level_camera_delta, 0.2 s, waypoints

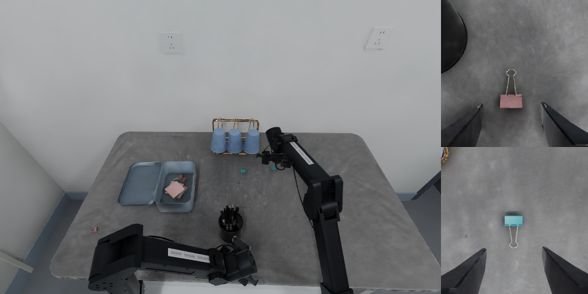R 235 770 654, 10 92 38, 97 -2 -23, 49. L 47 831 258, 30 86 41, 80 1 -60, 50. Camera 854, -1 71 71, 100 2 0

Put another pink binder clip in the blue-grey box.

R500500500500500500501 L505512506501500498460
